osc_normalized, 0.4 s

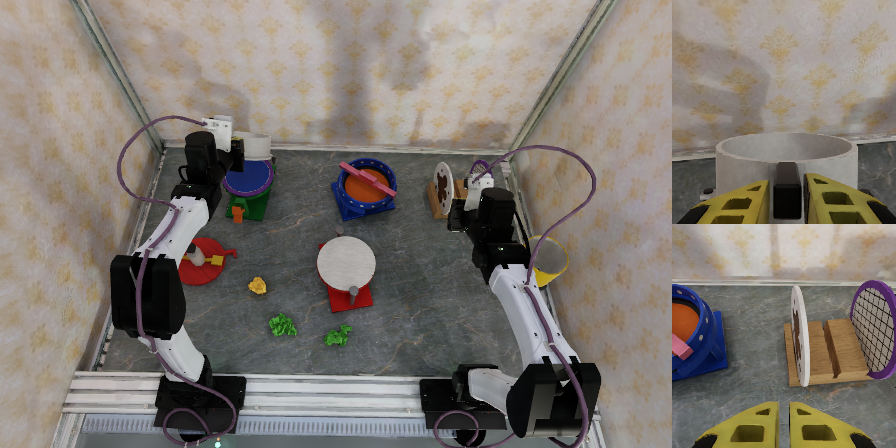R 398 -293 229, 85 3 -53, 3 -100 0, 0. L 556 261 249, 93 -11 -34, -12 -99 0, 14. Camera -108 11 995, 50 -1 -87, 1 -100 2

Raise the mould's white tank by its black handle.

[0.000, 0.000, 0.000, 0.000, 0.000, 0.000, 1.00, -0.199, 0.016, -0.024, -0.007, -0.061, -0.004, 1.00]
